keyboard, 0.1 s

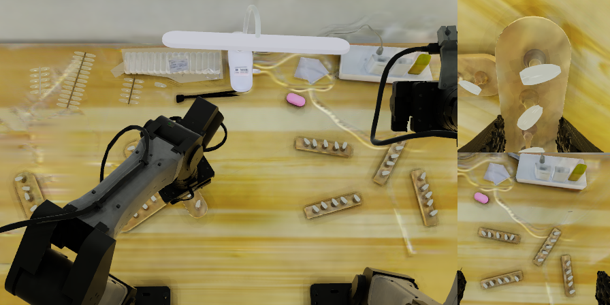R 289 659 281, -1 89 46, 100 0 2, 94. L -84 918 215, -2 100 -3, 85 3 52, 37. Camera 967, 0 96 30, 100 0 0

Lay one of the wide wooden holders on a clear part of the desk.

L> d8 x10
